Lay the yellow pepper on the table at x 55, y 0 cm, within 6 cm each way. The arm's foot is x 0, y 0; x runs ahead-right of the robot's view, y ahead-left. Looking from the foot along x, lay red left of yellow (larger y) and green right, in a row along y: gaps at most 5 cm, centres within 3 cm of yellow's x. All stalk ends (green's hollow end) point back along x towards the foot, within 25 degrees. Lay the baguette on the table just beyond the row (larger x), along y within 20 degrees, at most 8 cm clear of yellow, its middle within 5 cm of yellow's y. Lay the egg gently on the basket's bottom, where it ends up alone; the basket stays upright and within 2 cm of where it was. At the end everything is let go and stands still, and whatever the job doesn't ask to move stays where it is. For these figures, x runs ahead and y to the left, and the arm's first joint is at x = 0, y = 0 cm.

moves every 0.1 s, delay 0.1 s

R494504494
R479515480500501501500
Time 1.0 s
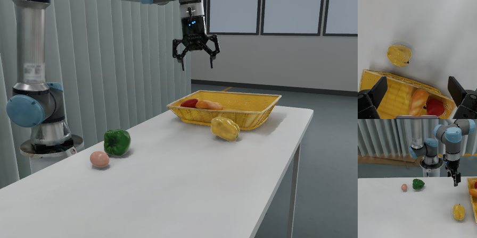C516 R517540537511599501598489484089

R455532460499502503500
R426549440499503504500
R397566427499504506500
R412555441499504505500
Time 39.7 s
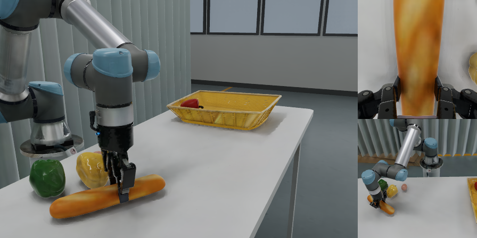C516 R467594429499600503551503414047

R500504500
R500502500499500500520
R500501500499500500520
R500501500500500500520
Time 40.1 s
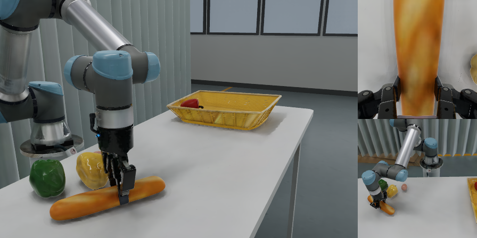C516 R467595429499600503551503414047

R500500500500500500520
R501482500500500500540
R501466499500500500526
R501466499500500500522
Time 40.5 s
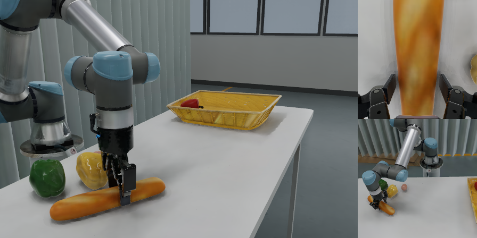C516 R466594429499600503551503414067

R501471499500500500522
R501481499500500500512
R500489500
R500493500
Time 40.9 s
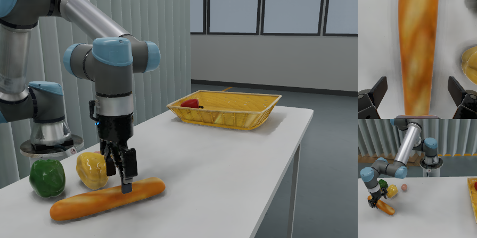C516 R467588429499600503551503414089

R500495500
R501497499
R501498499
hold
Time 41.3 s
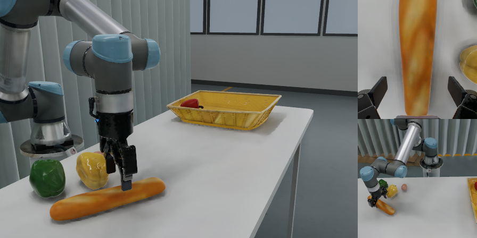C516 R467587429499600503551503414089

hold
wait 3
R505501505500498500500
R519499518500491500500
R541495539500482499500
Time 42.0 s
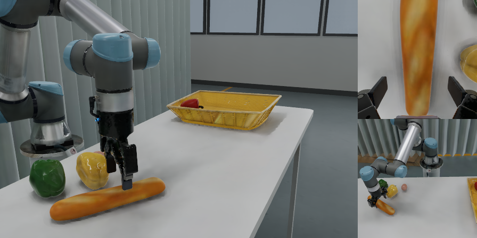C516 R468586429499600503552503414089

R565491567500470499500
R588487597500458499500
R574489584500464499500
R583487607500456499500
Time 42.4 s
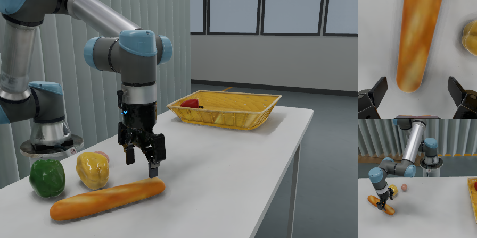C516 R484584446499600502572502430089

R560490582500467500500
R571488611500457500500
R552491587500467500500
R562488621500455500500
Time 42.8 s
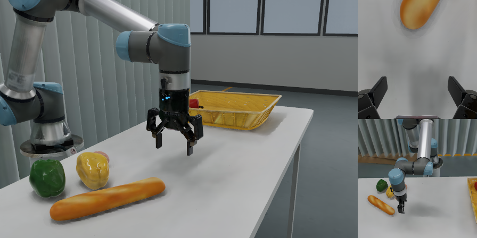C516 R502581468499600502590502457089

R545491596500465500500
R552488631500452499500
R537491603500463499500
R540488637500451499500
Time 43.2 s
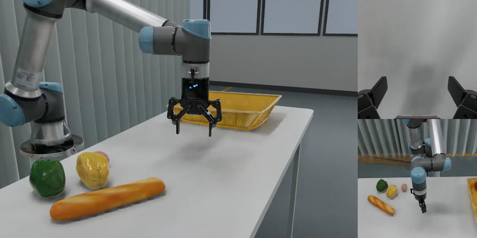C516 R515579495499600501599502490089

R528491606500462499500
R526489639500451499500
R517491607500462500500
R512490636500452500500
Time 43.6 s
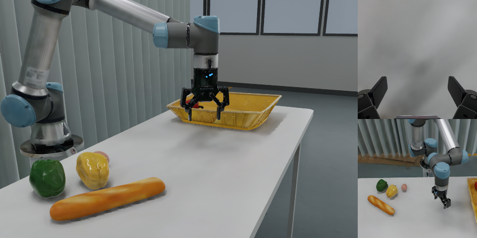C516 R523576524499600501597501526089

R506492604500463500500
R498491629500453500500
R489490645500447500500
R488492618500456500500
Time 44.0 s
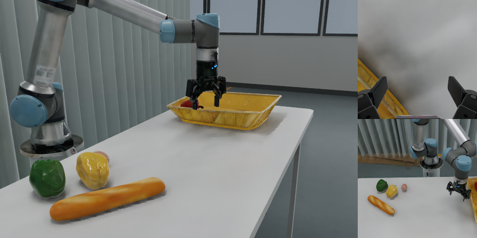C516 R525574553499600500581500559089

R479492625500453499500
R472493621500453499500
R467493617500454499500
R467494603500459499500
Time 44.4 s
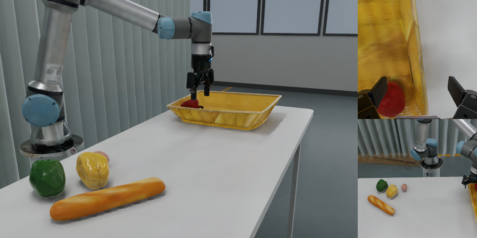C516 R521572584500600500552500586089

R472496578500468500500
R480498551500479500500
R487499529500488500500
R493500514500493500500
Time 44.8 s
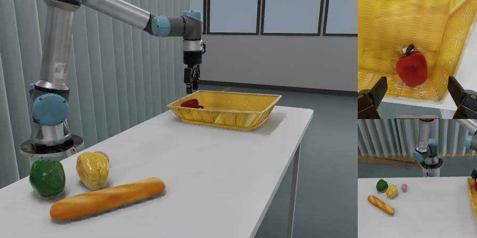C516 R515571602500600500529500596089

R496500506500497500500
R498500503
hold
hold
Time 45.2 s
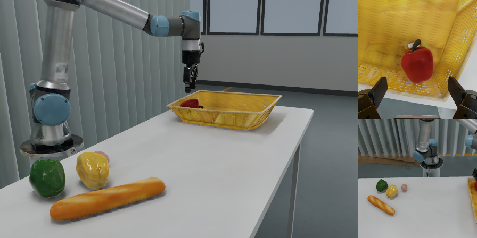C516 R514571604500600500526500596089

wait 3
R500505499500498500500
R501509499500497500500
R501515499500497500500
R501520499
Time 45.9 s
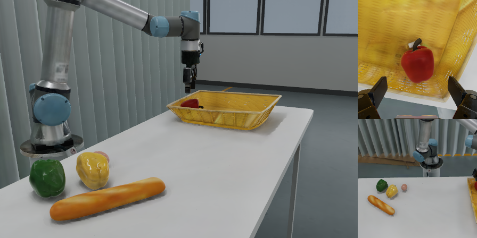C516 R514572604500600500525500597089

R500523499
R500525499
R500523499
R500524499
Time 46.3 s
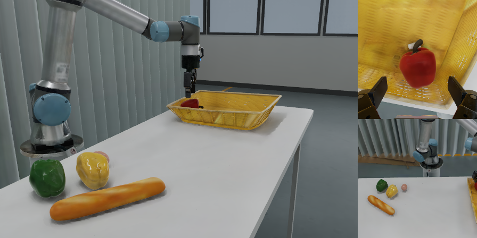C516 R514577604500600500523500597089

R500524499
R500525499
R500525499
R500523499
